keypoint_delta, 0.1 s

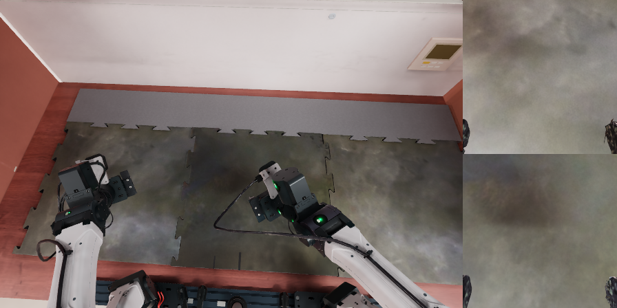R 92 690 230, -32 78 54, 86 -1 52, 92. L -345 689 252, -22 78 59, 93 0 36, 92. Camera 832, -1 89 45, 100 1 0

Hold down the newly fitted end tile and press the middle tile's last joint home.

done
